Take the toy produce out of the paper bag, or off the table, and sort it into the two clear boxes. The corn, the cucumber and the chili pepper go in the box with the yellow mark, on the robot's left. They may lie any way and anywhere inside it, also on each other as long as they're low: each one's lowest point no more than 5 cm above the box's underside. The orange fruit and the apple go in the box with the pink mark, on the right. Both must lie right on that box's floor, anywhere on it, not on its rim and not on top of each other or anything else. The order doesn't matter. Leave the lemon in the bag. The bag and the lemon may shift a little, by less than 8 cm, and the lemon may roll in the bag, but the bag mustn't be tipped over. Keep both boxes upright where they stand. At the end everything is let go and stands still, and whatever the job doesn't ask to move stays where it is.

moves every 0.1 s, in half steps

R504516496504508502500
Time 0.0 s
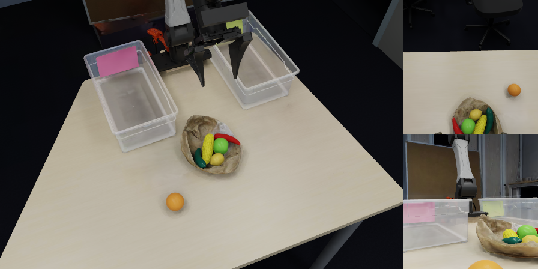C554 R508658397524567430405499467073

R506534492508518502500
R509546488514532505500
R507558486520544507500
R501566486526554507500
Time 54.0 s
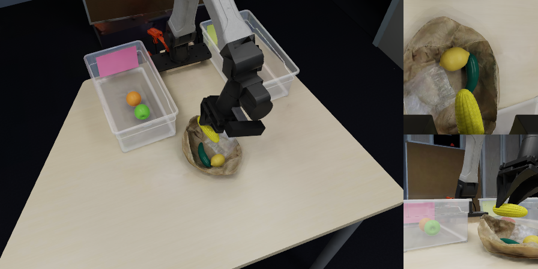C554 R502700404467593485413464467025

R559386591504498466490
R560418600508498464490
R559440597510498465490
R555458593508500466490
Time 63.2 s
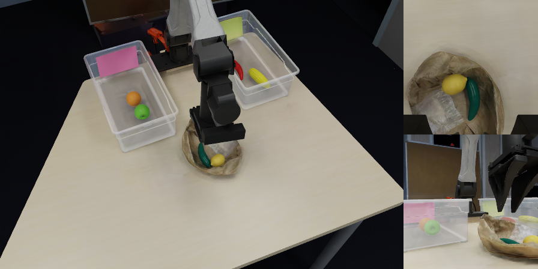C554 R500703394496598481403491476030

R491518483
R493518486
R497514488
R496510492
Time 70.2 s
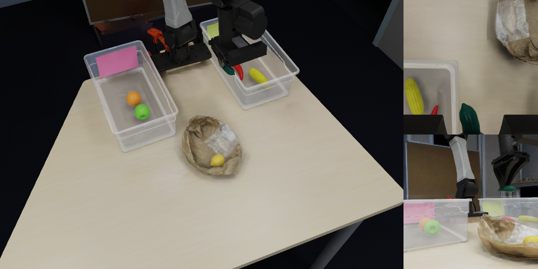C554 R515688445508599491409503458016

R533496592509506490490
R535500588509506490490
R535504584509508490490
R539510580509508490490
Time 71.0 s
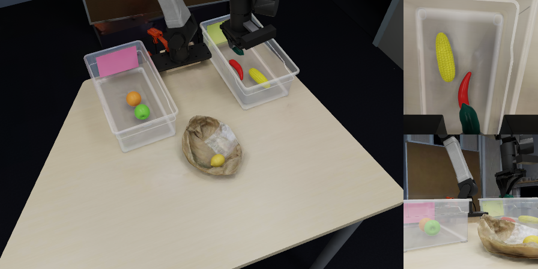C554 R523695471509600499412508453016

R553524547499512486490
R554532541499514486490
R556544539499516488490
R552556537499514488490
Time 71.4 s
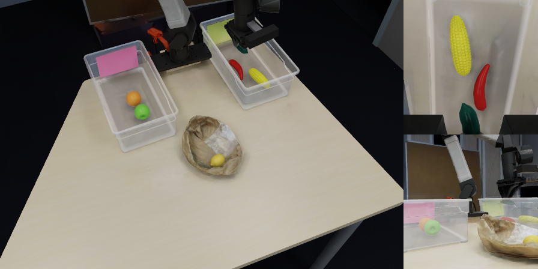C554 R526702480510600501412509453016

R548556529499512488490
R547536511497512486490
R548530505495512486490
R544526502495510486490
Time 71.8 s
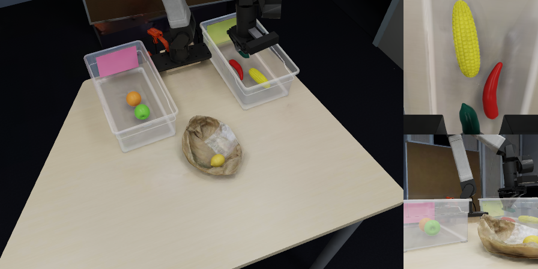C554 R529710484510599501411510456016

R536528502495508488490
R530526500495506490490
R530520498495506490490
R530516498495506490490
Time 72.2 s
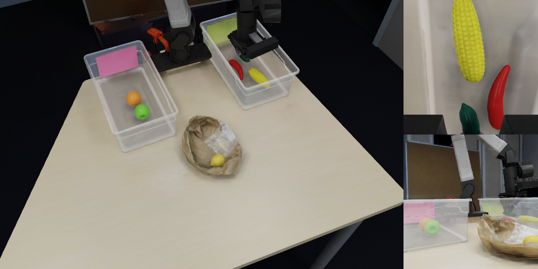C554 R530714484511599501411510456016

R528514496495506490490
R526514495495504490490
R522514495497504490490
R522508495496504492490
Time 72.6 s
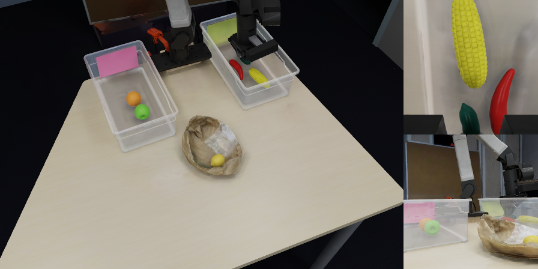C554 R530717484512599501411511457016

R522504495496504492490
R524502495496504492490
R522500497496504492523
R518500497496504494523
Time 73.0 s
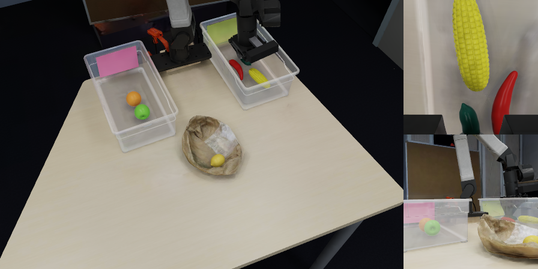C554 R531718484513599501411512457026

R518498497496504494522
R516498497496504494500
R516498497496504494500
R516498497496504494500
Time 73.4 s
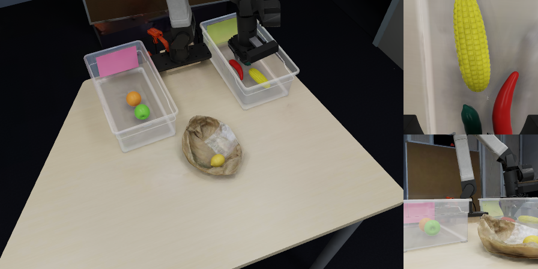C554 R531718484513599501411512457039

R514496497496504496500
R512496497
R508498496
R508496498
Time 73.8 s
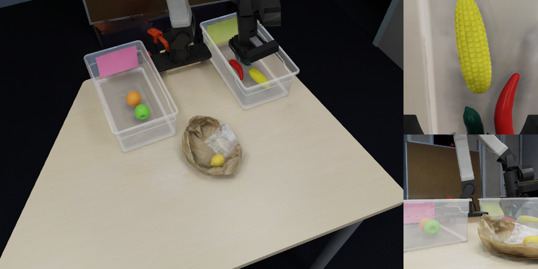C554 R532718484514599499410513458039

R508496498
R506496500
R506496500
R506496500
R506496500
R506496500
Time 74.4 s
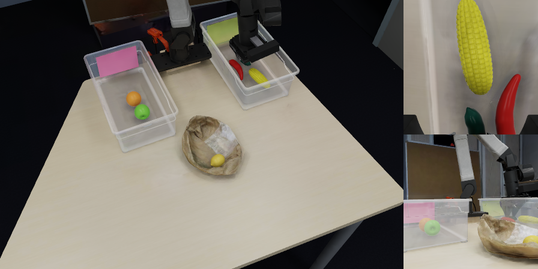C554 R533718484515599499410513458039

hold
hold
hold
hold
R496480500
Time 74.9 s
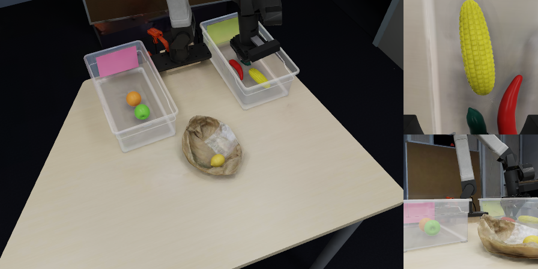C554 R533718484515599499410513458039

R494460502
R490422501500500504500
R484392501500500506500
R478374501499500512535
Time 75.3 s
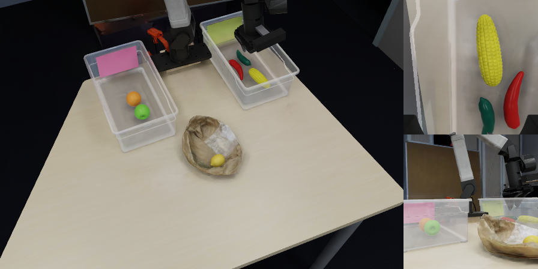C554 R537706484519598499411516458045

R468374500501500520535
R456392501501502524523
R446406501501502526500
R444432501501502524500
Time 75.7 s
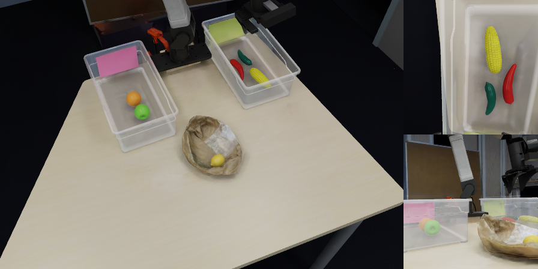C554 R539687484517598499411515458074

R444448501501500522500
R452472501501500520500
R458488500499500516500
R466496500499500512500
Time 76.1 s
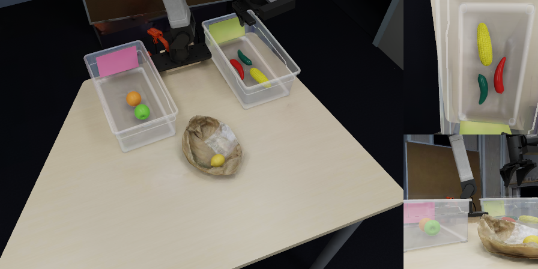C554 R536682484512599499410511458074

R472498500499500510500
R476498501500500508500
R478498501500502508500
R482498499
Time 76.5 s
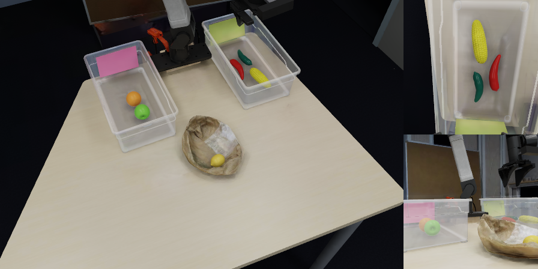C554 R534682484509600499410508458074

R488498499
R494498500
hold
hold
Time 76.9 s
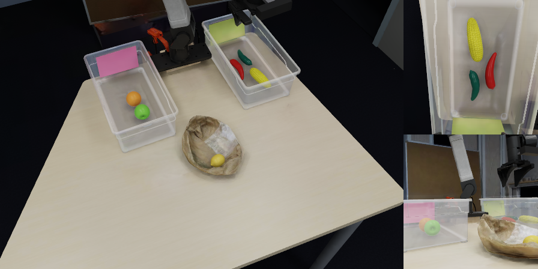C554 R533682484507600498409506459074

hold
hold
hold
hold
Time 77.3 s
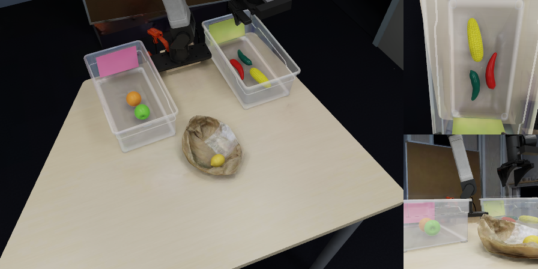C554 R533682484508600498409507459074

hold
hold
hold
hold
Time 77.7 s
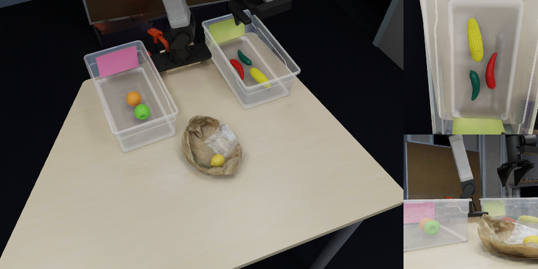C554 R533682484508600498409507459074

hold
hold
hold
hold
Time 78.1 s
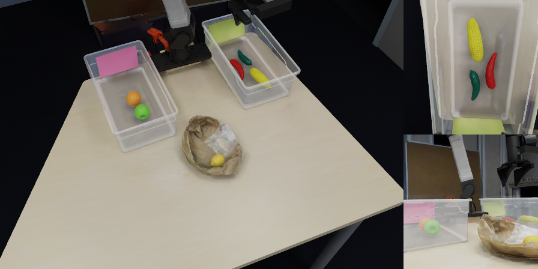C554 R533682484508600498409507459074

hold
hold
hold
hold
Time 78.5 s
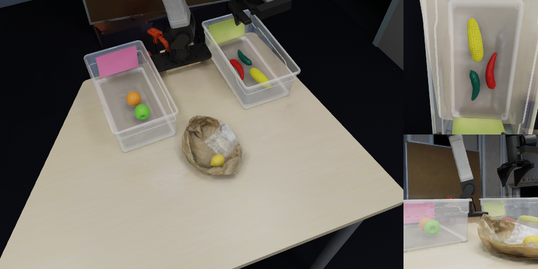C554 R533682484508600498409507459074

done
